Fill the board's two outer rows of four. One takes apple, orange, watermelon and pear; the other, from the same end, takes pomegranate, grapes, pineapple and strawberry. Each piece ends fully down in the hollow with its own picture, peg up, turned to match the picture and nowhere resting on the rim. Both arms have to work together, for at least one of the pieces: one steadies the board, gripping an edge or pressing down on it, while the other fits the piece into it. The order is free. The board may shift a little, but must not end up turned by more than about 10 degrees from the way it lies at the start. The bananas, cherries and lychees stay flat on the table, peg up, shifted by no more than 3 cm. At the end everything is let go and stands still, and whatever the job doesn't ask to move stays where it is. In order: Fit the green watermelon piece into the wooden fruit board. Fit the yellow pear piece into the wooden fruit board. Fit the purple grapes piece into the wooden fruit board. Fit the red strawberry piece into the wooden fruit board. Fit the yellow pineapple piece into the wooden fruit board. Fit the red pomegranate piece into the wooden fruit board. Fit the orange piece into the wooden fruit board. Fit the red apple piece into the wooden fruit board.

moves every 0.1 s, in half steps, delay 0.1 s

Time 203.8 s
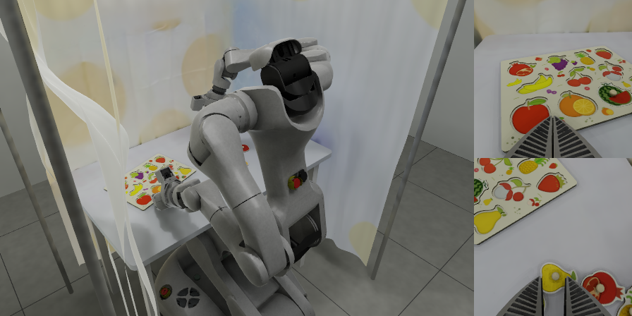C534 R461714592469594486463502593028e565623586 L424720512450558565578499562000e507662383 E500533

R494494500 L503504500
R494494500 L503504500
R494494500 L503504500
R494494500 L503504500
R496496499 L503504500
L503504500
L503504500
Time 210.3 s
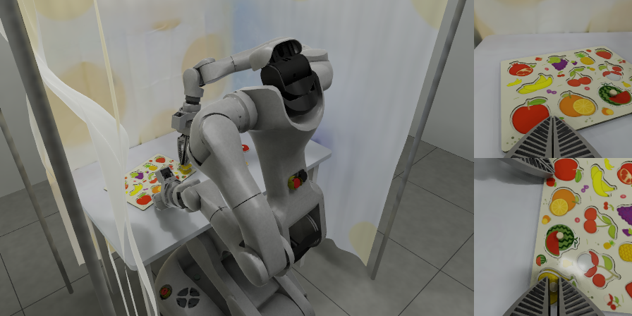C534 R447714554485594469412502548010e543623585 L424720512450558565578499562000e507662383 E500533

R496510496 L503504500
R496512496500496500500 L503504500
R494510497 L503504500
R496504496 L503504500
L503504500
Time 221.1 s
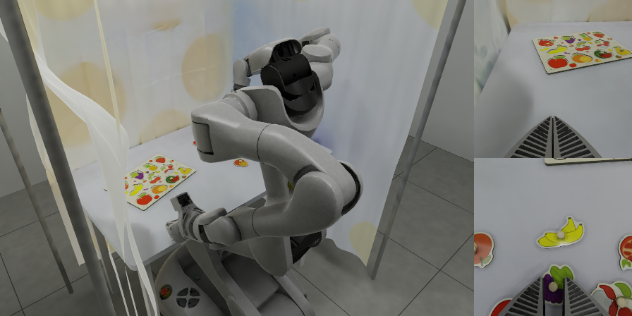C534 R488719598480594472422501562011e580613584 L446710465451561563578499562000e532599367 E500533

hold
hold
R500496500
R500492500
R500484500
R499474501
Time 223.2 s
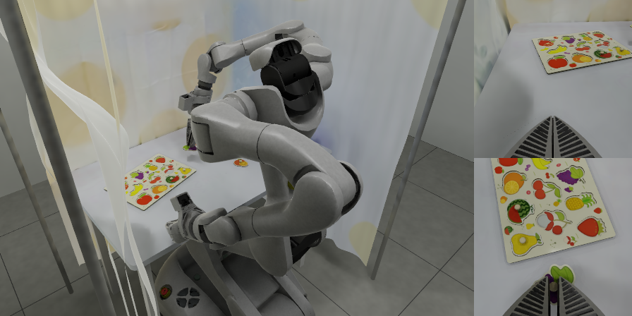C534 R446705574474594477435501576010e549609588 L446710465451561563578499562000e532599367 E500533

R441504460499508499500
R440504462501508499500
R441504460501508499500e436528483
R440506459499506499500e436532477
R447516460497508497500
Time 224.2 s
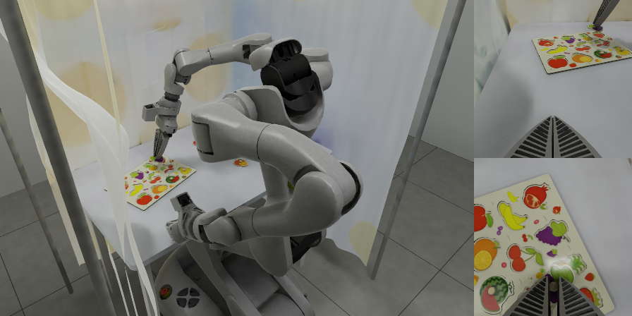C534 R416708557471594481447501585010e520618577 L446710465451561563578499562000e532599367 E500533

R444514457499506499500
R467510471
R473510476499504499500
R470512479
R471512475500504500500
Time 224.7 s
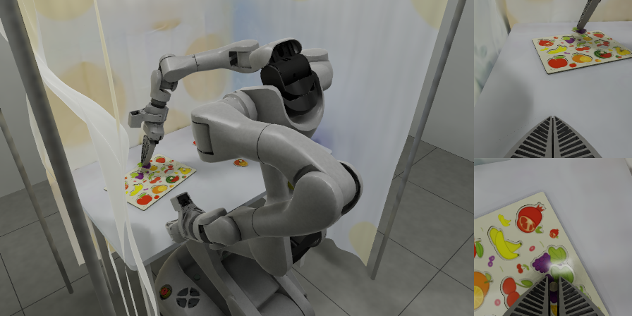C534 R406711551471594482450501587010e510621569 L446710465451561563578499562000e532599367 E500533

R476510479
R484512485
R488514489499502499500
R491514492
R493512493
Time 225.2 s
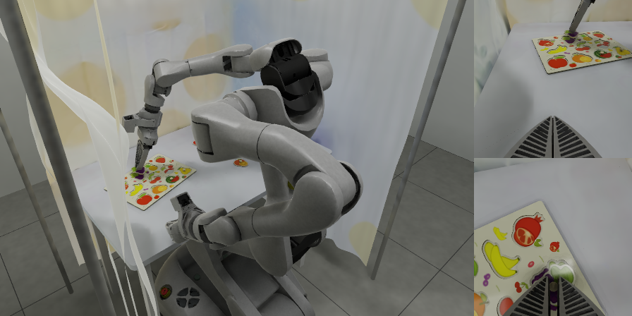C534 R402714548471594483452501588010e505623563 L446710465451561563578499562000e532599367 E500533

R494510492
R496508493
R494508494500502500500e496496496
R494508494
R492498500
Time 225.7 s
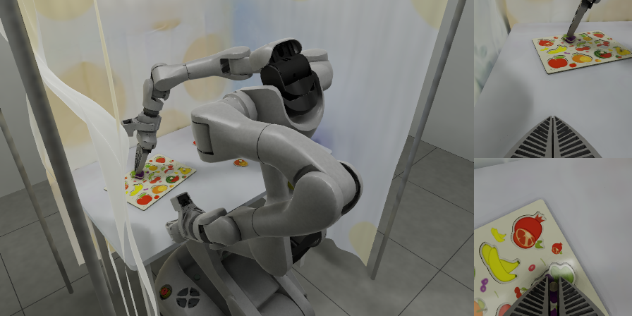C534 R401716547471594483453502588010e504624562 L446710465451561563578499562000e532599367 E500533

R496496499
R497496500
R497496500
R499496499
R499496499
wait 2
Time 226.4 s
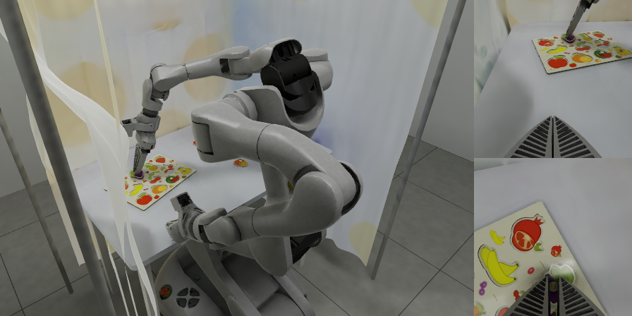C534 R400716547471594483453502588010e504623561 L446710465451561563578499562000e532599367 E500533

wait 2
R503502500
R504506499
R503506500
R504508499
R504510499
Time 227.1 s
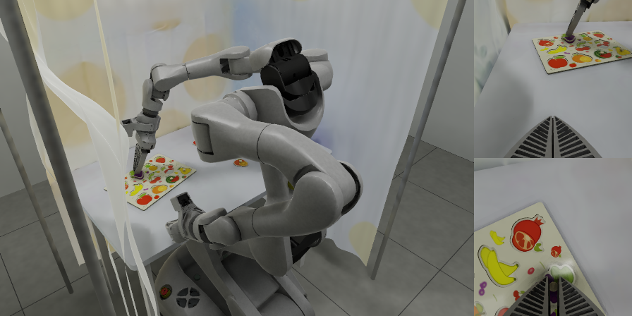C534 R400716547470594483453501588010e504623561 L446710465451561563578499562000e532599367 E500533

R503510500
R503510500
R503512500
R503510500
R501506501
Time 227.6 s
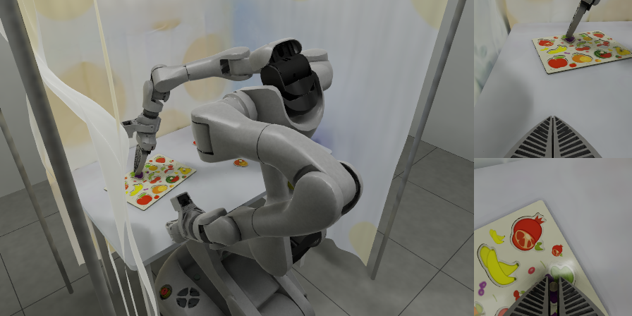C534 R401718546470594483453502588010e504624561 L446710465451561563578499562000e532599367 E500533

R501506501
R501506501
hold
hold
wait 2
R500500500500500500520
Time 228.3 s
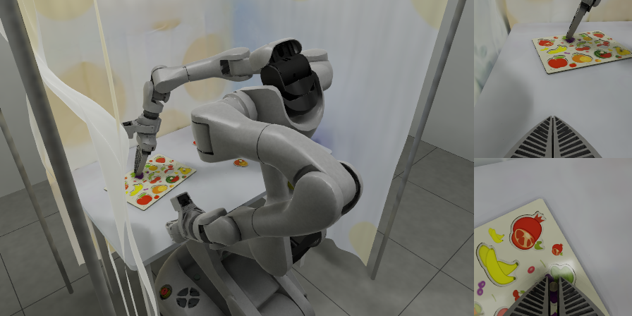C534 R401718546470594483453502588010e504624561 L446710465451561563578499562000e532599367 E500533

R500500500500500500520
R500496500500500500513
R500494500
R500482500
R499470501
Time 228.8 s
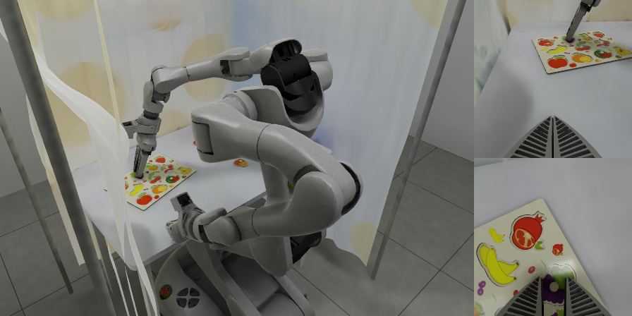C534 R401718546471594483453501588028e505624563 L446710465451561563578499562000e532599367 E500533

R513462518
R529462533
R541470550
R543476553500504500500
R546484556
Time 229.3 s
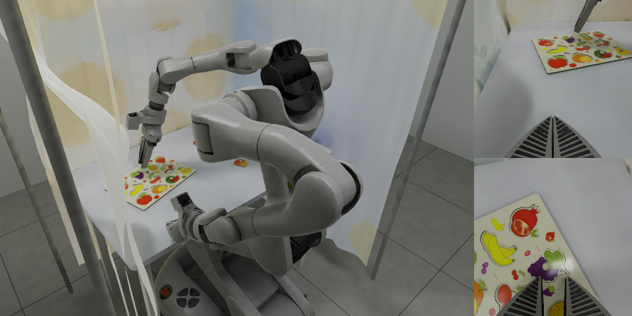C534 R408711554470594483453501588028e511620570 L446710465451561563578499562000e532599367 E500533

R546486559
R546488559
R544488559499504501500
R544488559
R545490557
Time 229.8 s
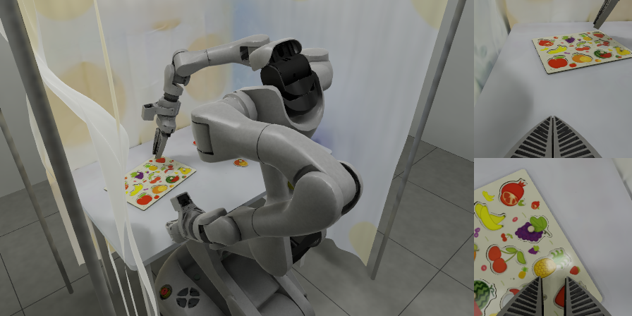C534 R421710570470594483455502589028e525617580 L446710465451561563578499562000e532599367 E500533

R545490557
R545490557501502501500
R544490559
R542490557500504500500
R542490557
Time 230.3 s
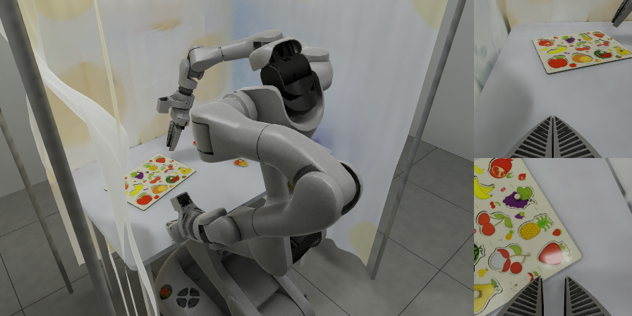C534 R432709582470594484457502590028e536615585 L446710465451561563578499562000e532599367 E500533

R543492556
R543492556
R542492557500504503500e545504508
R542492557e544508506
R549500553
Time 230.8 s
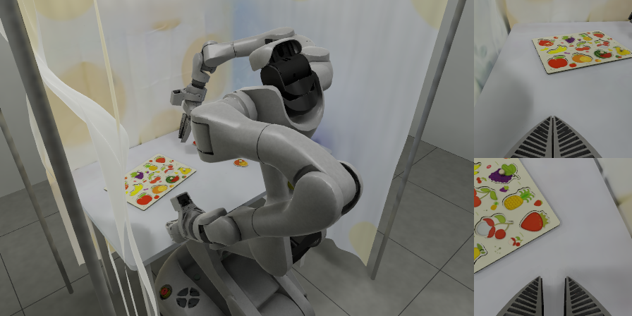C534 R444708598469594485458501591028e547614588 L446710465451561563578499562000e532599367 E500533

R548500551499502499500
R546498556
R542494557
R542496557501504501500
R542496557
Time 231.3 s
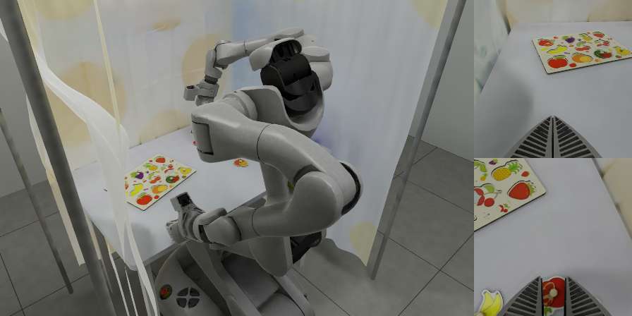C534 R455709610470594485460501591028e555615588 L446710465451561563578499562000e532599367 E500533

R544496559
R544496559499504501500e524514498
R544498559e523516497
R550510551
R545508549
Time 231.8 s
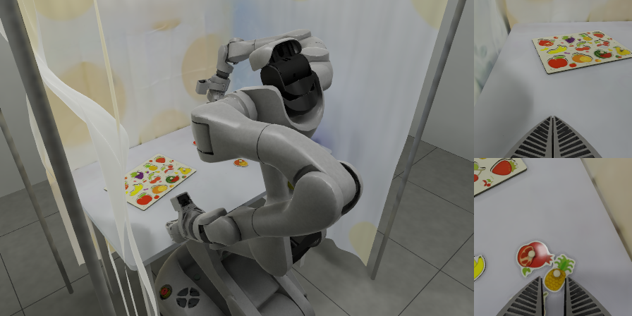C534 R466709624469594486461501592028e561616588 L446710465451561563578499562000e532599367 E500533

R527504532
R522504526500502500500
R525504526
R526506528
R520504522
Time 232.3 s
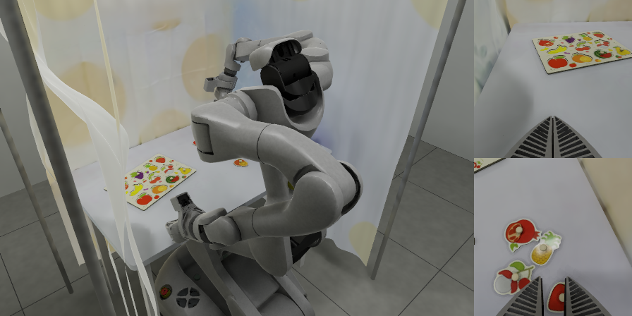C534 R473710633468594486462501593028e562617588 L446710465451561563578499562000e532599367 E500533

R514506517499502499500
R512506511
R509506508
R507506507
R506506506
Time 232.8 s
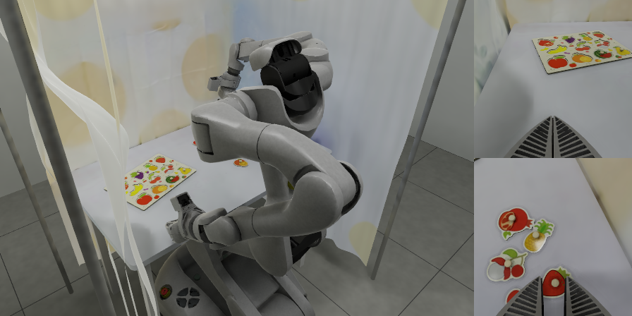C534 R476712636469594486463501593028e562618587 L446710465451561563578499562000e532599367 E500533

R506506506
R506506506
R504504504
hold
hold
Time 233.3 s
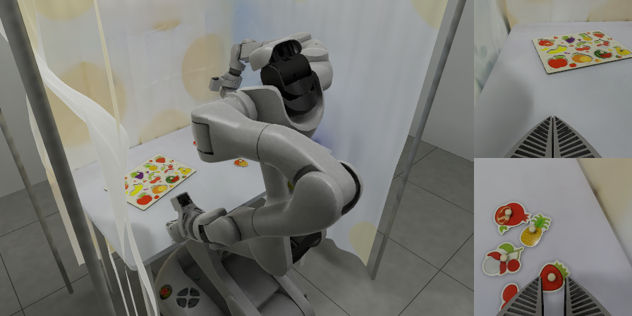C534 R477713638469594486463501593028e561619587 L446710465451561563578499562000e532599367 E500533

hold
hold
R494510494
R489516492
R490512496
R491510497
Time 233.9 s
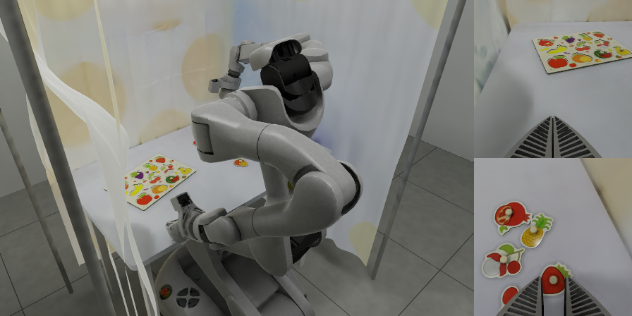C534 R476715637470594486462502593028e560620587 L446710465451561563578499562000e532599367 E500533

R491512497
R490512496
R490508496
R491508497
R494508500
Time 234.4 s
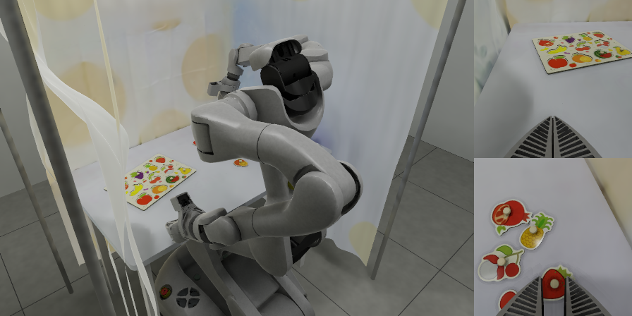C534 R475718636470594486462502593028e560621587 L446710465451561563578499562000e532599367 E500533

R494506500
R494504500500502503496
R494504500
R494500500
R496498501
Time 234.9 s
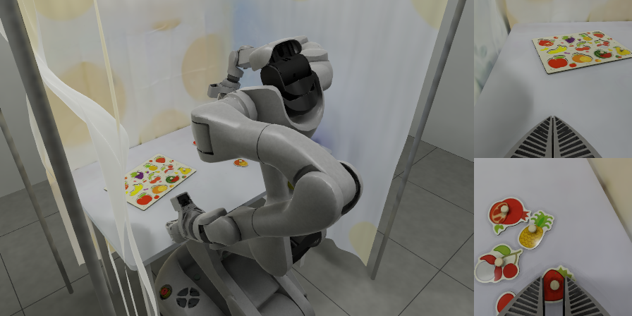C534 R475720636469594486463502593025e560622587 L446710465451561563578499562000e532599367 E500533

R496498501
R496498501
R497498500
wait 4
R499498501500500500483
R500498500500500500483
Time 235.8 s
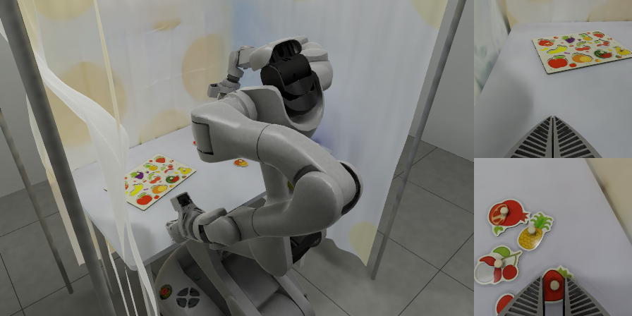C534 R475719636468594486463501593012e560622587 L446710465451561563578499562000e532599367 E500533

hold
hold
R499496501
R499492501
R499482501
R500476500
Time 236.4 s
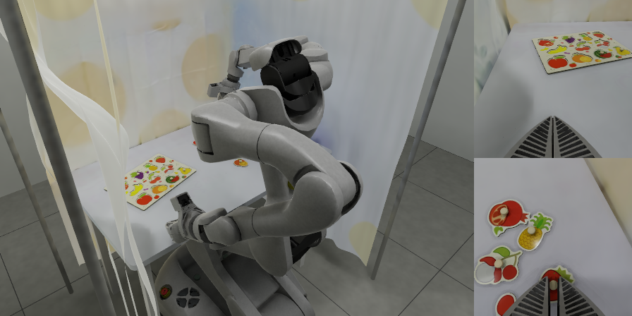C534 R474718636468594486463502593010e560621587 L446710465451561563578499562000e532599367 E500533

R490464490
R480454478500502500500
R465458464500504500500
R458466460501506501500
R455476454501506501500
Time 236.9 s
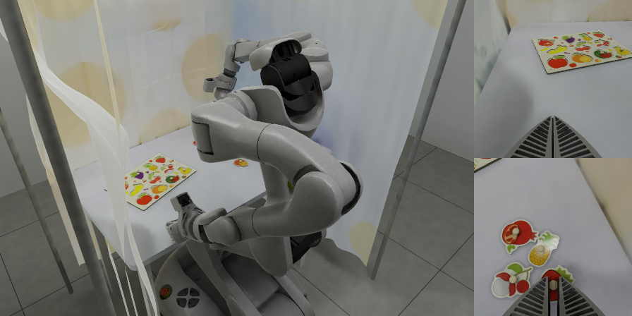C534 R468710629468594487466502594010e561617588 L446710465451561563578499562000e532599367 E500533

R455482451
R454486450501504499500
R452488449500506500500
R452492449
R454496447501504499500
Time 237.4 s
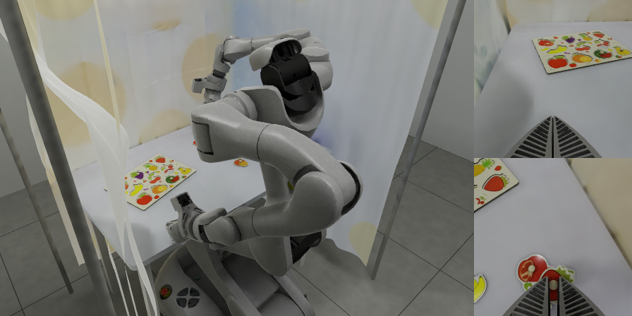C534 R457706617467594489471501596010e557616588 L446710465451561563578499562000e532599367 E500533

R455500443500504497500
R456504441499504499500
R457506444500504500500e465524494
R457508444500504497500e462526491
R462518438499504496500
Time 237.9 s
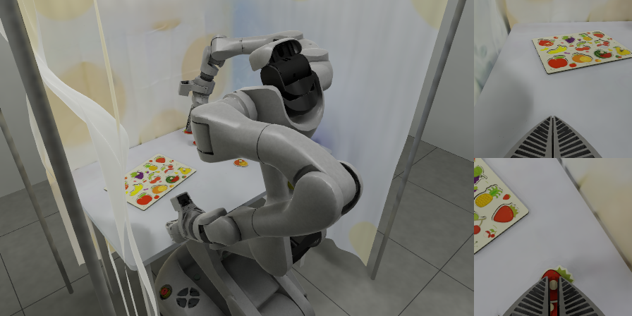C534 R444704604466594491476501597010e548618587 L446710465451561563578499562000e532599367 E500533

R458514440499504499500
R458512443499504499500
R456514441499504499500
R456516441500504500500
R459520441499504499500
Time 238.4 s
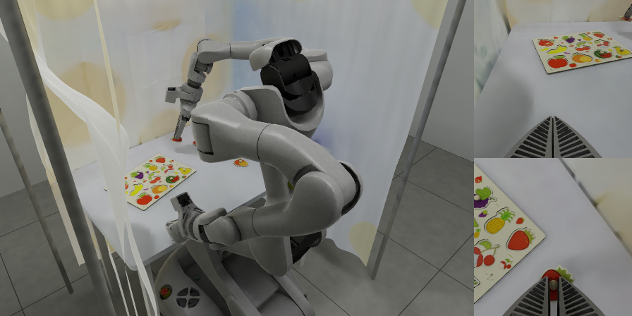C534 R432706591465593493481501598010e537623584 L446710465451561563578499562000e532599367 E500533

R459524441500504497500e452508481
R459522444500504497500e454502481
R466504472
R473506476500502503500
R474512475
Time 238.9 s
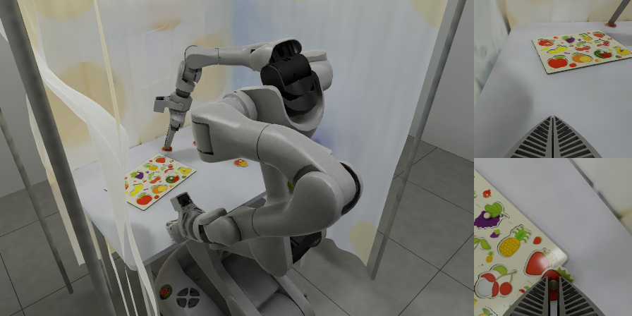C534 R424709581465594494484501599010e528625580 L446710465451561563578499562000e532599367 E500533

R481522471499502499500e480494492
R483516475e482484496
R476500493
R483506495
R491512495
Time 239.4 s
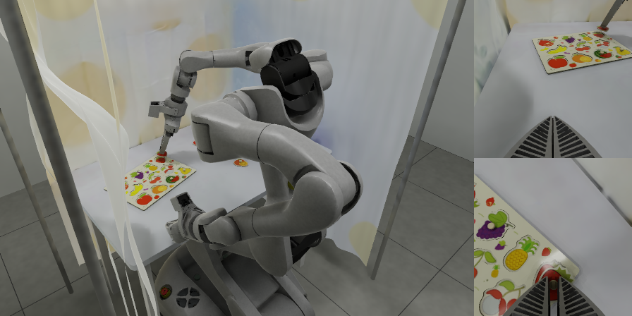C534 R420713576466594493485502599010e524625578 L446710465451561563578499562000e532599367 E500533

R494514494500502500500e496488501
R494514494e497486503
R484500502
R487504499
R494508497
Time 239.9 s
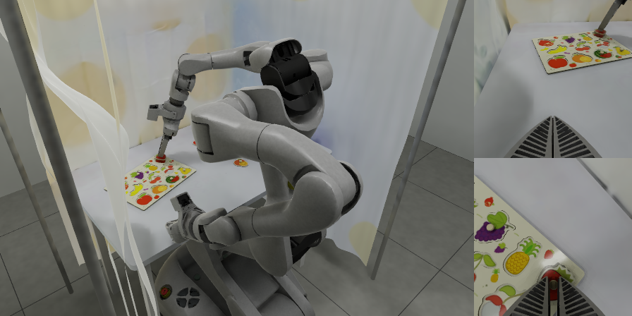C534 R419715575466594493486502599010e524624578 L446710465451561563578499562000e532599367 E500533

R497506497
R499506499e500490503
R499504499e500490503
R492492506
R494496503
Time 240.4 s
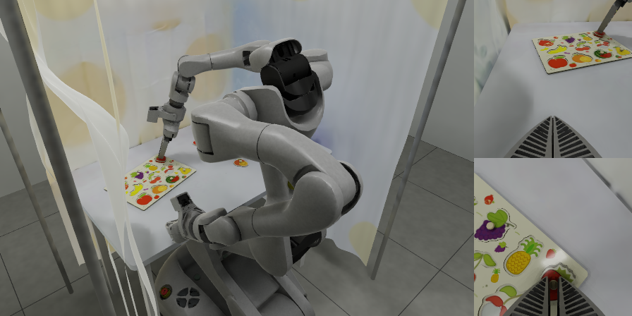C534 R420717574467594493486502599010e523623578 L446710465451561563578499562000e532599367 E500533

R494496503
hold
hold
hold
hold
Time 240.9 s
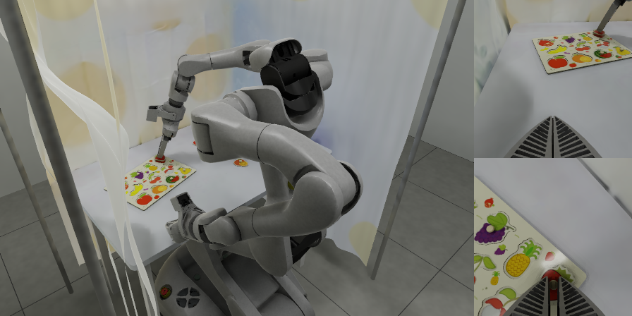C534 R419716574466594493486502599010e523623578 L446710465451561563578499562000e532599367 E500533

hold
R500506500
R500510500
R500510497500498500500
R501512496
R503510494
R504512496e500492503
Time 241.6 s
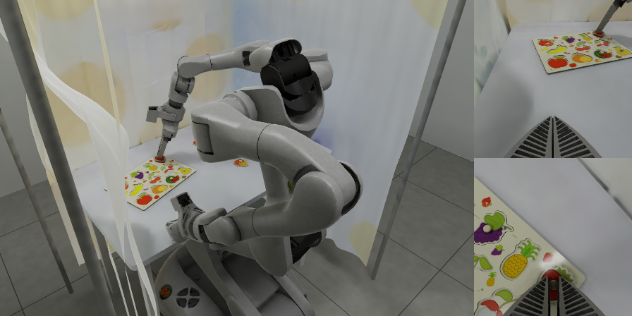C534 R418717575466594494486501599010e523623578 L446710465451561563578499562000e532599367 E500533

R504512496e500490503
R497498497
hold
R501500496
R501502496
hold
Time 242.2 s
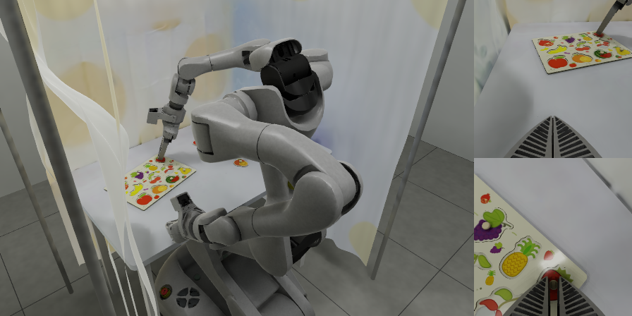C534 R419719575466594494485501599010e523622578 L446710465451561563578499562000e532599367 E500533

hold
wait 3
R500500500500500500520
R500500500500500500520
R500498500500500500512
R500494500
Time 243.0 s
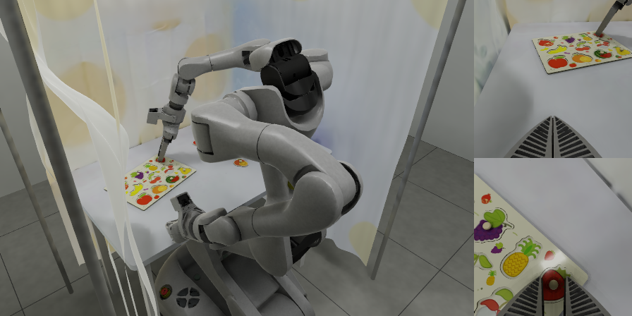C534 R419719574466594493485502599028e524621578 L446710465451561563578499562000e532599367 E500533

R500482500
R500472503
R512462520
R526458533
R536464546e539464526
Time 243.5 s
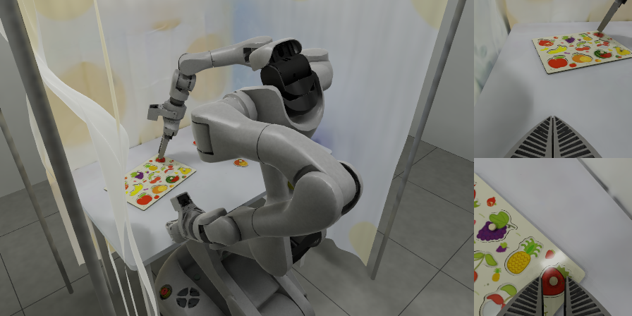C534 R423712577466594493485502599028e527618581 L446710465451561563578499562000e532599367 E500533

R543474553500498500500e544466526
R542476557
R542482560
R544488559503500500500
R545490557
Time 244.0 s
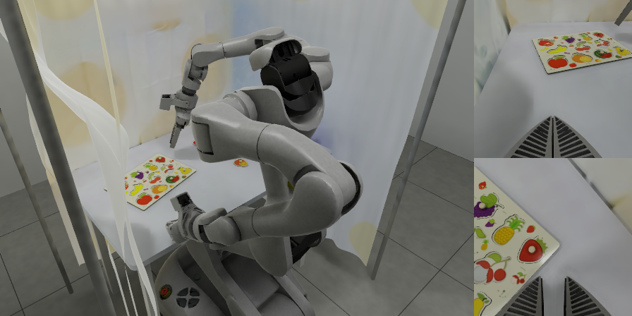C534 R433709588467594492484502599028e537613586 L446710465451561563578499562000e532599367 E500533

R545490557501498501500
R545492557
R545492557
R545494557
R545496557501498501500
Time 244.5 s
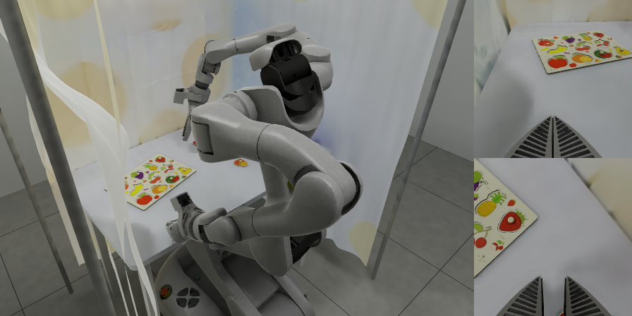C534 R445709601467594492483502598028e548611588 L446710465451561563578499562000e532599367 E500533

R543498556
R542498557e537510502
R541500556e533512501
R532508533
R526508528500498500500
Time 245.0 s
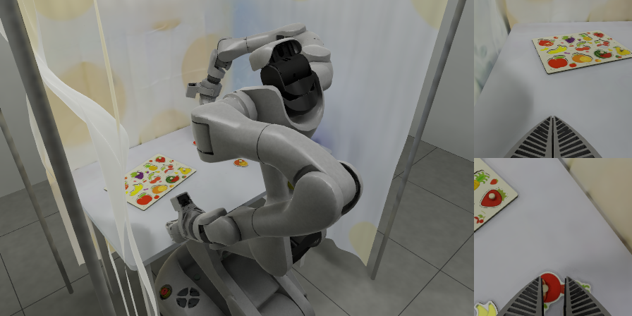C534 R455709613466594492482502598028e556611589 L446710465451561563578499562000e532599367 E500533

R526508531
R525504532
R519502527
R510500518
R509502517
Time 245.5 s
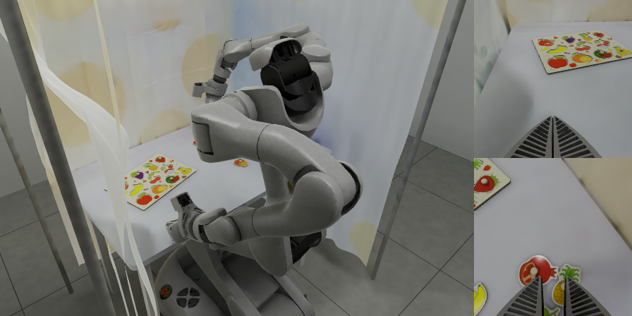C534 R460711618466594491480502598028e559612589 L446710465451561563578499562000e532599367 E500533

R509506517
R510506515
R509508511
R509510511
R509510511
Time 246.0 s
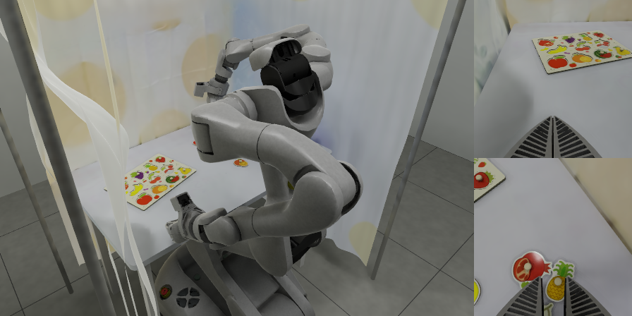C534 R461712621466594492480502598028e560612588 L446710465451561563578499562000e532599367 E500533

R510508510
R509506508
R506506506
R504504504
R504504504
